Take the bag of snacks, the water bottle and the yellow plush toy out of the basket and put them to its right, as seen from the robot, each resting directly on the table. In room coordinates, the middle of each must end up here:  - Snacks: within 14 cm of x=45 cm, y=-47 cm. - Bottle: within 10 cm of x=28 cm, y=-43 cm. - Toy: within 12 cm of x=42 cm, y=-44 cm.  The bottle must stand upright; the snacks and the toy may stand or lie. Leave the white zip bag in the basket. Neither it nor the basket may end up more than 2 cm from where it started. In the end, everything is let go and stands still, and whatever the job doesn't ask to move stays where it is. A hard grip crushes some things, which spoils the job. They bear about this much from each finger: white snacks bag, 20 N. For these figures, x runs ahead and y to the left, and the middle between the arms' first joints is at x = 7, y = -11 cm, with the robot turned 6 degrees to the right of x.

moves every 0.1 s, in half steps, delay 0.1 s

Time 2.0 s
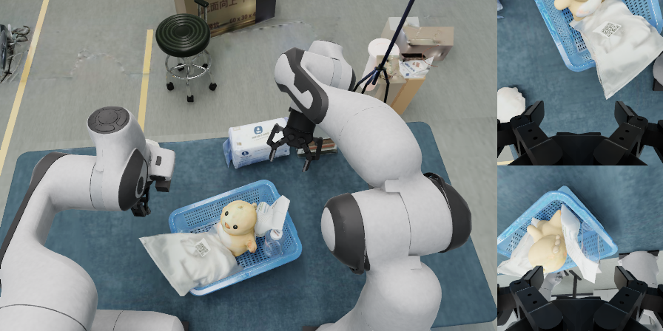C562 R526722366474573436595507469085e554631296 L438710339498600499493499400085e433625221

R494496508494492508500
R497492503496496505500
R498492499496498505500
R496494498496498505500
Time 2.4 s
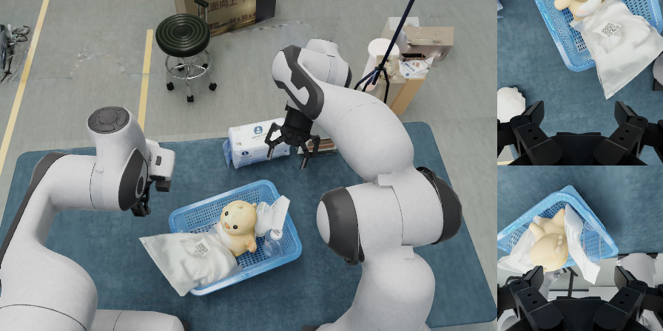C562 R526722367474572435595508471085e553633299 L438710339498600499493499400085e433625221

R497496497496498505500
hold
hold
hold
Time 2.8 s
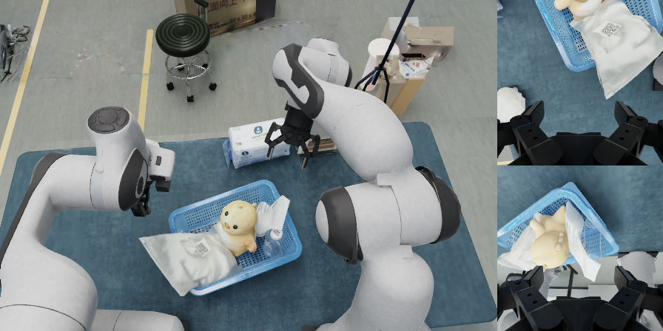C562 R526721366474570434596510472085e553634299 L438710339498600499493499400085e433625221

hold
hold
hold
hold
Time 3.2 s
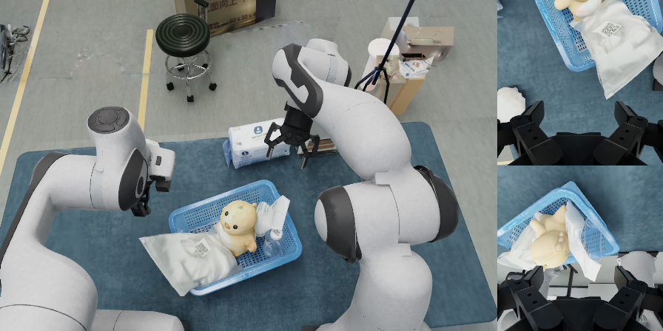C562 R525721367474570434596510472085e553634300 L438710339498600499493499400085e433625221

hold
R500514485497504507460
R499530469494506517460
R500556443488512530460
R501580421486516540468
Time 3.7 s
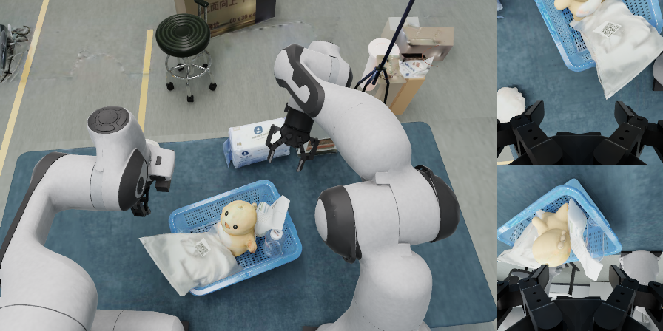C562 R524724362466564431594517469058e554634300 L438710339498600499493499400085e433625221

R501584421487516538478
R497582426491516533488
R487566437497512521500
R479552446501508512500
